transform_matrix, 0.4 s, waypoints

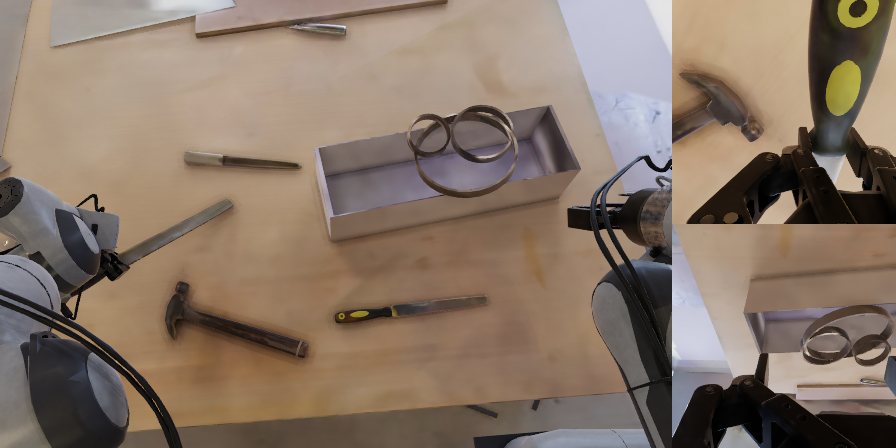R 351 -357 405, 51 -2 -86, 0 100 -2, 88. L 437 468 132, 10 -9 -99, 78 63 2, 32. Camera 13 60 1132, 43 -2 -90, -7 -100 -1
right matrix: -0.861 0.003 0.509 0.351 -0.007 1.000 -0.019 -0.357 -0.509 -0.020 -0.860 0.405; gripper: 0.088
left matrix: -0.622 0.777 0.102 0.437 0.771 0.630 -0.094 0.468 -0.137 0.021 -0.990 0.132; gripper: 0.032

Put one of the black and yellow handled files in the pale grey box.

left matrix: -0.478 0.873 0.095 0.463 0.857 0.487 -0.167 0.358 -0.192 0.001 -0.981 0.293; gripper: 0.000
